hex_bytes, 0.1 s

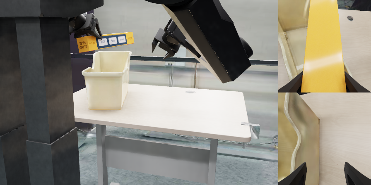R 83 123 1115, -34 67 66, 87 49 -5, 51. L -169 59 1072, 50 62 61, 86 -23 -46, 48. Camera 342, 0 25 97, 100 0 0

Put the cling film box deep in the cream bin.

7EF7E58187BF8067C88BD7F17DE7E584C80E842F7F
